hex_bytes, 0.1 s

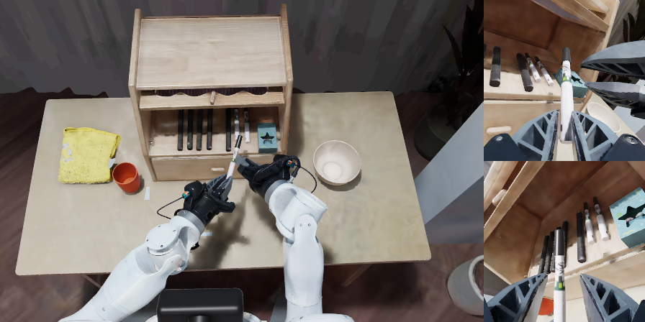R 23 1011 507, -50 41 76, 69 72 7, 32. L -15 1042 470, 52 24 82, 81 -43 -39, 13. Camera 1272, 2 89 45, 100 -2 0

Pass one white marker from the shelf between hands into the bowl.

7FE81186A7F88077F99C0800800800800800800FFF
